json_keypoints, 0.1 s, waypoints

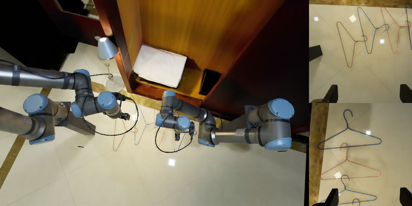R -64 -141 486, 0 0 -100, -100 8 0, 87. L -30 229 725, 0 0 -100, -21 -98 0, 87. Camera -280 11 1785, 31 1 -95, 2 -100 0
{"right": {"points": [-64.5, -140.6, 605.7, -11.0, -145.0, 485.8, -117.7, -136.1, 485.7]}, "left": {"points": [-30.1, 229.6, 845.3, -41.5, 176.8, 725.4, -18.9, 281.8, 725.1]}}

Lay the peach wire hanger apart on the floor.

{"right": {"points": [-62.5, -139.6, 605.9, -10.9, -143.6, 485.2, -117.7, -137.2, 486.7]}, "left": {"points": [-30.5, 229.6, 835.2, -36.9, 196.7, 715.1, -22.8, 262.9, 715.3]}}
